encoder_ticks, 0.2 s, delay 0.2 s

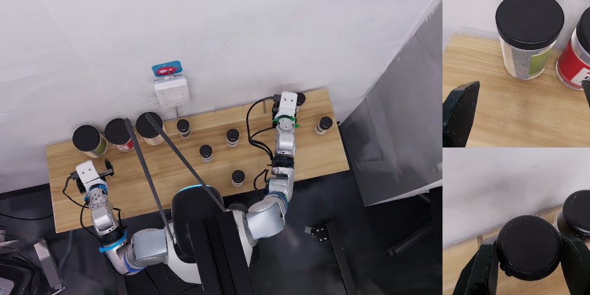R joints -35 -23 -20 23 17 44 -5, 372 -323 102, 74 -25 -63, -33 -94 -1, 40. L joints -3 27 30 -25 -31 62 3, 281 308 154, 81 16 -57, 19 -98 0, 79. Camera -51 -25 1507, 22 -5 -97, -21 -98 0
1652,1787,1820,2313,2238,2551,1996,40,2012,2355,2385,1758,1691,2750,2080,79

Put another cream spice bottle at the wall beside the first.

1625,1789,1833,2394,2222,2492,2009,0,2012,2355,2385,1758,1691,2750,2080,80
